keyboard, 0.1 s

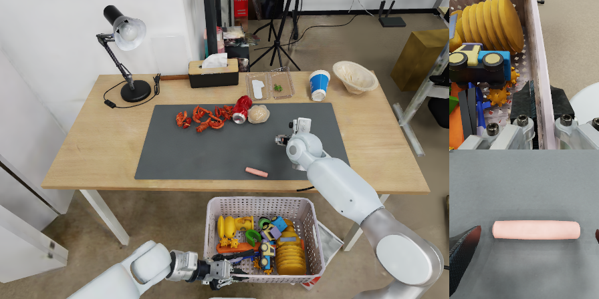R 227 835 707, 11 69 71, 99 -1 -14, 98. L 19 881 217, 82 57 2, -4 10 -99, 4. Camera 863, -4 78 62, 100 5 0

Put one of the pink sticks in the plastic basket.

R> f3 x40 L> x4
